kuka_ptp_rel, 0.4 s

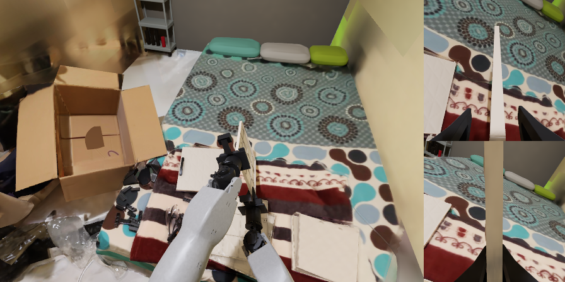R joints 8 -3 17 78 21 7 -28, 572 -126 205, 99 -11 -6, -7 -91 41, 12. L joints 9 4 -30 -96 47 26 -33, 639 -54 370, 84 -28 -46, -6 -90 43, 46. Torso joints -434. Base. Camera 159 63 986, 66 -3 -75, -3 -100 1

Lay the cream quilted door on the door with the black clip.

R: PTP_REL {A1 0.25, A2 0.00, A3 0.00, A4 0.00, A5 0.52, A6 0.41, A7 0.17}
R: GRIP(0.0)
L: PTP_REL {A1 0.00, A2 0.00, A3 -0.10, A4 0.00, A5 -0.05, A6 0.50, A7 0.16}
L: GRIP(48.3)
